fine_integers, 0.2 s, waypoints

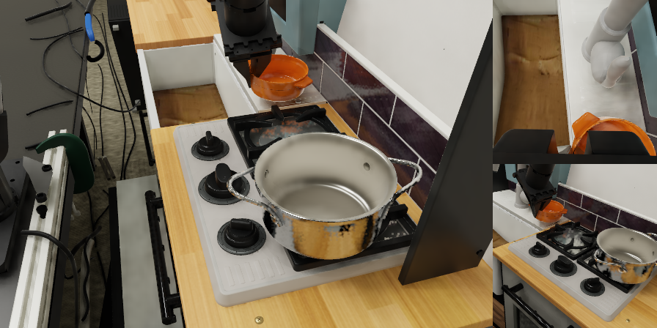R 365 142 42, 14 53 -84, 99 -9 10, 4. Camera 210 -445 343, 19 77 -61, 97 -24 0
36545,14179,4182,-20091,-18829,-6870,412

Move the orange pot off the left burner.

36221,14230,2768,-20099,-18925,-6512,4298
